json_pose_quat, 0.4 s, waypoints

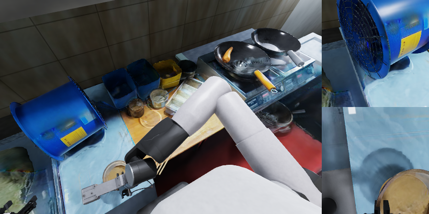R 275 160 67, 17 38 -91, 98 -18 11, 4. L 361 433 184, 73 -30 -61, -36 -93 3, 70. Camera 113 58 746, 51 -29 -81, -49 -87 0
{"right": {"position": [0.275, 0.160, 0.067], "rotation": [0.091, -0.742, -0.635, -0.195], "gripper": 0.004}, "left": {"position": [0.361, 0.433, 0.184], "rotation": [0.094, 0.883, -0.158, 0.431], "gripper": 0.070}}

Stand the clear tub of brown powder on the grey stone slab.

{"right": {"position": [0.273, 0.161, 0.053], "rotation": [0.093, -0.742, -0.635, -0.191], "gripper": 0.030}}
